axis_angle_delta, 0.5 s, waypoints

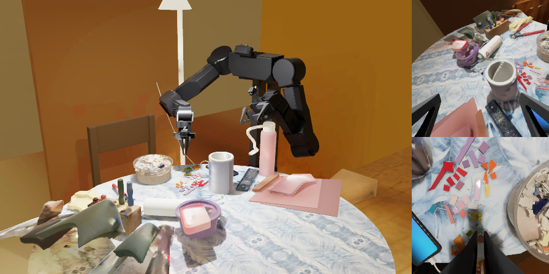R 491 -15 111, 24 20 -95, 69 -72 2, 8. L 356 243 284, 92 0 -39, -13 -94 -31, 99. Camera 1701 1209 811, -70 -63 -34, -67 74 0

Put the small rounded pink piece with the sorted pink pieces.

right position: -3.3 2.0 -5.2; rotation: -0.16 0.68 0.71 2.4; gripper: 0.1
